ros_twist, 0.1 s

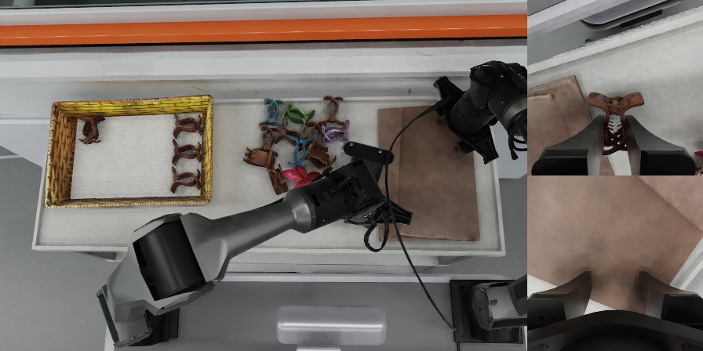R 310 -270 -60, 4 2 -100, 90 44 4, 51. L 164 -92 -32, 6 -13 -99, 33 94 -10, 19. Camera 3 0 846, 25 8 -96, -2 -100 -9

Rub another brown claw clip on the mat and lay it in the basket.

right_twist: {linear: {x: 0.000, y: 0.000, z: 0.000}, angular: {x: -0.03, y: -0.04, z: 0.00}}
right_gripper: {position: 0.050}
left_twist: {linear: {x: 0.094, y: -0.140, z: 0.001}, angular: {x: -0.51, y: -0.78, z: -1.05}}
left_gripper: {position: 0.000}
